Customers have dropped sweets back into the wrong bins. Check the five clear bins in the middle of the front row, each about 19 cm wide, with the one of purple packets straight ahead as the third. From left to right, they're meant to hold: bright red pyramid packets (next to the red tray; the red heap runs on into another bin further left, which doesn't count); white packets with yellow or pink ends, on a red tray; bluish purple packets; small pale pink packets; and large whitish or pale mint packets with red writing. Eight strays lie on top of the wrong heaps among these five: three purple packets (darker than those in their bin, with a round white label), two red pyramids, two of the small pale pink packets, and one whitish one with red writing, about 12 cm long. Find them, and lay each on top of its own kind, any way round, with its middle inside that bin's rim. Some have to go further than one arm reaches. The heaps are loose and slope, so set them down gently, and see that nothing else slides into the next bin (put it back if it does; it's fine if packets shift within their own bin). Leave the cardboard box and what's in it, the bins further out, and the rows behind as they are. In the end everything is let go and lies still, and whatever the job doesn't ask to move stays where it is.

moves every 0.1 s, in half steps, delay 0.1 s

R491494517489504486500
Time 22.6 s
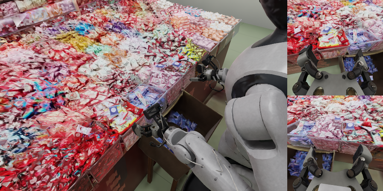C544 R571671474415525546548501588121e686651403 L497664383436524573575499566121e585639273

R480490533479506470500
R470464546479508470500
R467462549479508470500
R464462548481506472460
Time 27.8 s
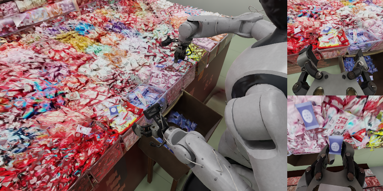C544 R552669505486597522564492576039e638604491 L497664383436524573575499566121e585639273

hold
R485486484
R474474467
R450480440498494501490
R437492423497494502490
R428504409497494502490e432488488
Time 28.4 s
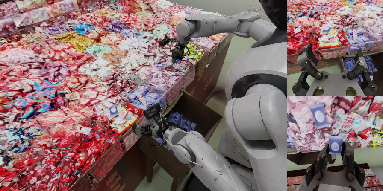C544 R544666495485597521564493577039e631603490 L497664383436524573575499566121e585639273

R424508404498492504490e425488483
R423508405500492503490
R423510403497492502490
R424514400495492504490
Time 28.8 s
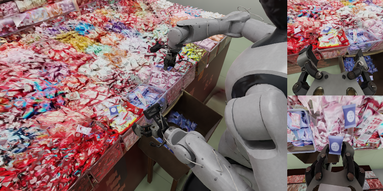C544 R532667479482597519562496579039e618603486 L497664383436524573575499566121e585639273

R424516400495494504490
R425524401495494504490
R425534396495496504490
R442558401491494502490
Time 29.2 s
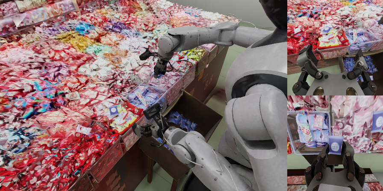C544 R517670463479596519559497581039e604612477 L497664383436524573575499566121e585639273

R451570419491494502490
R475576456
R491576476e493528478
R500564490e499518488
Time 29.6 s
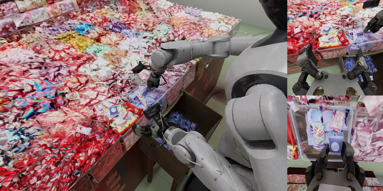C544 R508683450476596514557502582039e597623467 L497664383436524573575499566121e585639273

R503552498
R502528496
R502512493
R499502496
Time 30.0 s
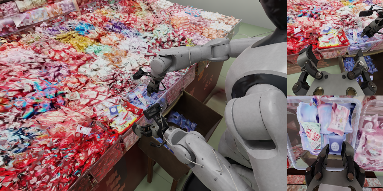C544 R509691450477596514557501582039e597626465 L497664383436524573575499566121e585639273

R499502496
R499502496
R499502496
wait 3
R500506500
R500512500
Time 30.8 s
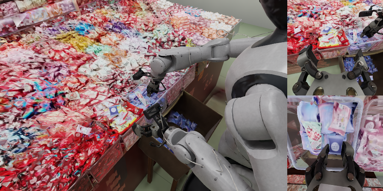C544 R509691450477596514556502583039e597626465 L497664383436524573575499566121e585639273

R500516500
R500514500
R500514500
R500514500
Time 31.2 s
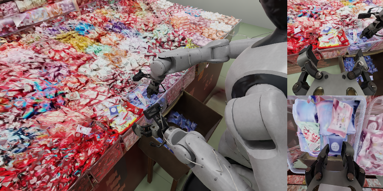C544 R508694450477596514556502583039e597627464 L497664383436524573575499566121e585639273

R500500500
R500500500
hold
hold
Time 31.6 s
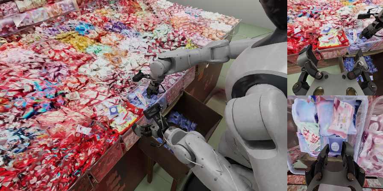C544 R508695449477596514556502583039e597628464 L497664383436524573575499566121e585639273

R501498502500500500514
R501494502500500500511
R501494502500500500509
R500496503
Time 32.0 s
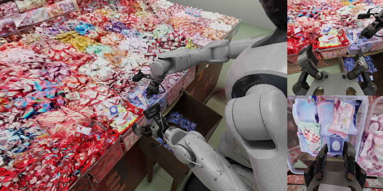C544 R508694449477596513556502583048e597628464 L497664383436524573575499566121e585639273

hold
hold
R501482502
R501466502
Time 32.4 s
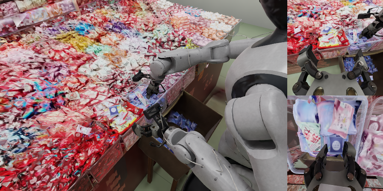C544 R508693449478597513556502583048e597627465 L497664383436524573575499566121e585639273

R496442501502504506500
R494428499503506510500
R472436481506508513500
R457456455501514517500
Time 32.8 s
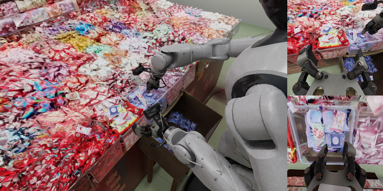C544 R506681451472594520560501580048e596628463 L497664383436524573575499566121e585639273

R454494435496510514500
R458516447497510510500
R475532459498506504500
R485536471
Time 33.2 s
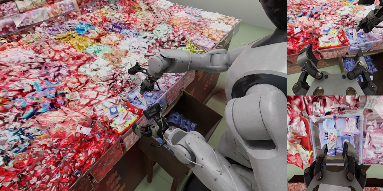C544 R498681442466592521564506577048e593636452 L497664383436524573575499566121e585639273

R495522491
R501508494
hold
hold
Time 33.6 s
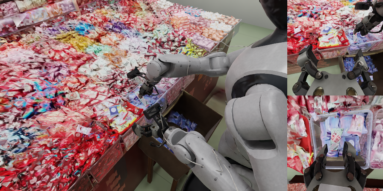C544 R497684440466592521564507577048e593638448 L497664383436524573575499566121e585639273

R499506496
R498510494499502498500
R501514494
R499514496
R500516497
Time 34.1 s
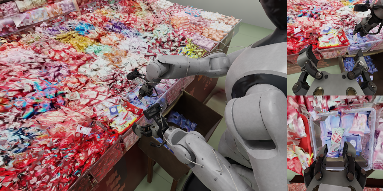C544 R497687439467592520565507576048e592638447 L497664383436524573575499566121e585639273

R500516497
R500516497
R500516497
R500516500
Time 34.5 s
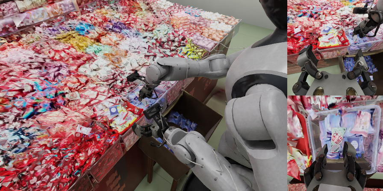C544 R497690439467592520565507576048e593640445 L497664383436524573575499566121e585639273

R500516500e505516481
R502516499e504516479
R501518492
R500510497
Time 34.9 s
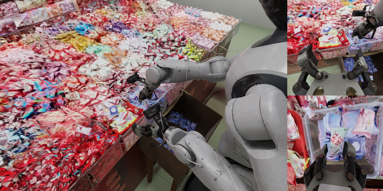C544 R497692439467592520565507576048e593641443 L497664383436524573575499566121e585639273

hold
hold
hold
R500500500498500501460
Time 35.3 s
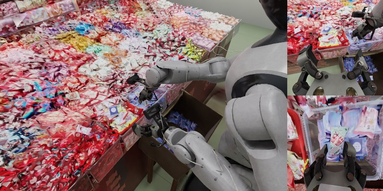C544 R497693439467592520565507576048e593642443 L497664383436524573575499566121e585639273

R500498500498500501460
R500498503500500500464
R500498503500500500467
R500488503500500500468
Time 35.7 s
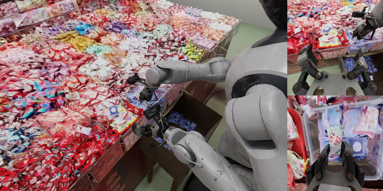C544 R497693438467592520565507576033e593642443 L497664383436524573575499566121e585639273

R500480503500500500468
R498462504
R501450504e495490507
R498464504e497496500
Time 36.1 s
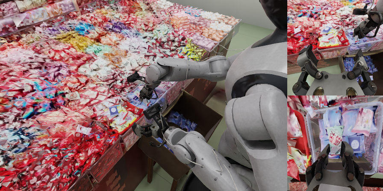C544 R497687439467592520565506576033e593641444 L497664383436524573575499566121e585639273

R496486498
R499498496
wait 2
R501470502499494498490
R502444503499486498490
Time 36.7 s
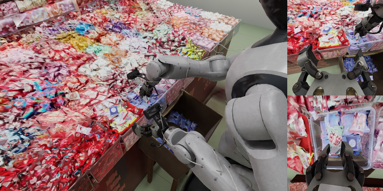C544 R497685438467593518564508576033e593639446 L497664383436524573575499566121e585639273

R516422543503488498490
R536422568503490495490
R555434605506494495490
R565452612503496495490
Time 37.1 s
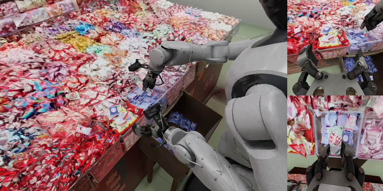C544 R503672444469594513557508582033e595626463 L497664383436524573575499566121e585639273

R575472614501496492490
R576480613501498492490
R576484613499500493490
R578484612499500493490
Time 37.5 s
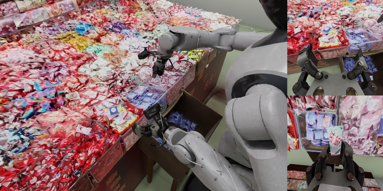C544 R517666464474596511554505584033e607617478 L497664383436524573575499566121e585639273

R578482612499502493490
R578482609498502491490
R578484609498502491490
R580484611499504493490
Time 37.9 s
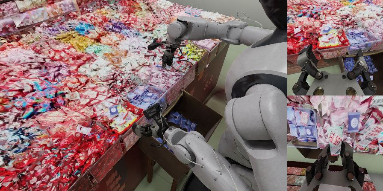C544 R532663485479597509553504585033e621611486 L497664383436524573575499566121e585639273

R576494606499504493490
R574504600498506491490e550472514
R559524578499508493490e539480510
R546538565502508496490
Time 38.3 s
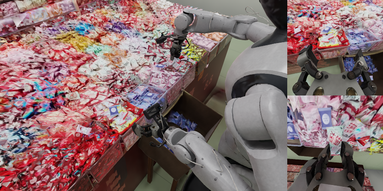C544 R546663503484598507554502584033e632607490 L497664383436524573575499566121e585639273

R528546536499506498490
R518548519499506498490
R508530504e503496500
R506512501e501490502
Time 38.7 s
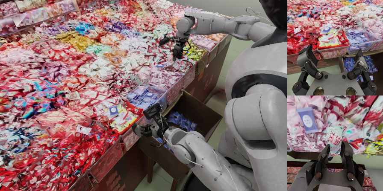C544 R550672510485599508557502582033e635607490 L497664383436524573575499566121e585639273

R504498505
R501498504
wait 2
R502506503
R502512503
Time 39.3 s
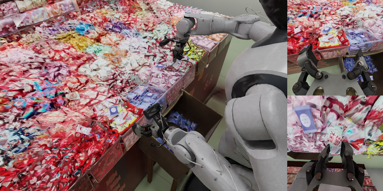C544 R550672510485599508557502582033e635606490 L497664383436524573575499566121e585639273

R504518502
R504520499
R504520499500502500490e500488503
R503518500e500484503
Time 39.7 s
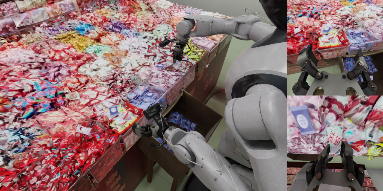C544 R551675510485599508558502582033e635607490 L497664383436524573575499566121e585639273

R504512505
R501512502
R503516500
R504520499
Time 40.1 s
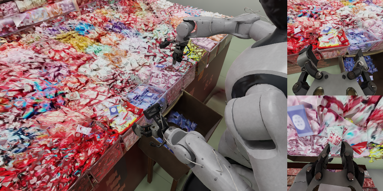C544 R551677511485598509558501581033e635605491 L497664383436524573575499566121e585639273

R500500500
R500500500
hold
hold
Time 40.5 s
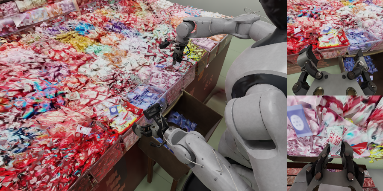C544 R551677511485598509558502581033e635606491 L497664383436524573575499566121e585639273

R499500498501500502514
R499496498501500502514
R502498499500500500512
hold
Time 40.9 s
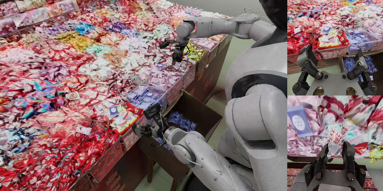C544 R551677511485598509558502581044e635605491 L497664383436524573575499566121e585639273

hold
hold
R501480502
R501460502
R475450494502494503500
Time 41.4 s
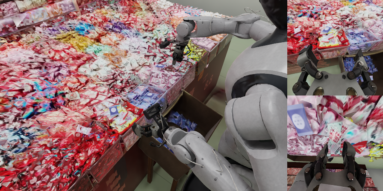C544 R551674511486599509558501581045e634604491 L497664383436524573575499566121e585639273

R449450487503490508500
R418466473506484511513
R403482467506482511513e434486488
R409498465505484509508e435490485
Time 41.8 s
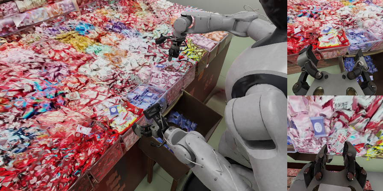C544 R541668508480597510552502585054e630602490 L497664383436524573575499566121e585639273

R422506472505488506500
R447520481502492503500
R465530484
R487524493
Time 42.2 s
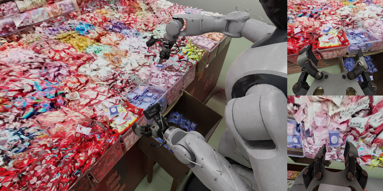C544 R527670503475596511546501589058e619602487 L497664383436524573575499566121e585639273

R495510494
hold
hold
R498508497500504500500
R496514498502506499500
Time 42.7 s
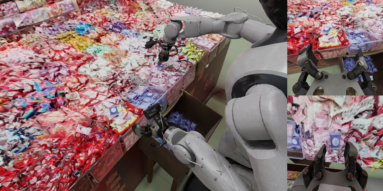C544 R526672503475596512547501588058e617603486 L497664383436524573575499566121e585639273

R498516497503506498500
R498516497503506498500
R498516497
R499516498
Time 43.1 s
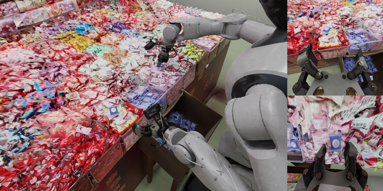C544 R526674503477596514550499587058e616604486 L497664383436524573575499566121e585639273

R502516499
R502518499
R502518499
R500518500
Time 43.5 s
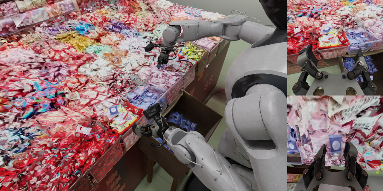C544 R526678503477596514550499586058e616605485 L497664383436524573575499566121e585639273

R499512498
R499506498
Re498490501
Re498490501
